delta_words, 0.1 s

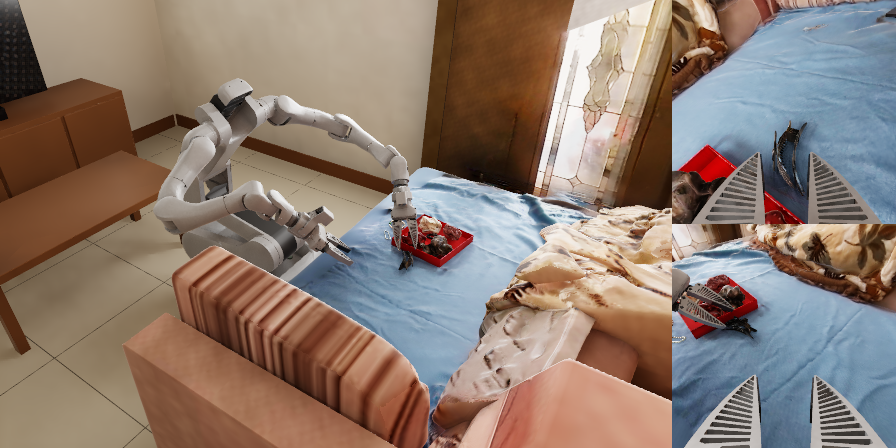R 40 1082 1387, 74 67 8, 10 0 -99, 61. L 278 1191 1586, 6 65 -76, -98 19 9, 53. Camera 1257, 0 56 83, 100 0 0

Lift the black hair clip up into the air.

R right 1 up 1 tipaway 0 close 1 L down 1 near 2 tipaway 0 open 2
